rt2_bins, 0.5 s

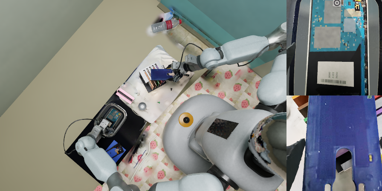R 391 -133 212, 44 47 -77, 62 -77 -11, 74. L 500 331 47, 5 -50 -87, -100 -9 0, 91. Camera 347 147 1286, 7 -8 -99, -78 -63 0

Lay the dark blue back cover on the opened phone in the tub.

0 100 163 132 128 126 147 163 107 106 154 132 129 117 1
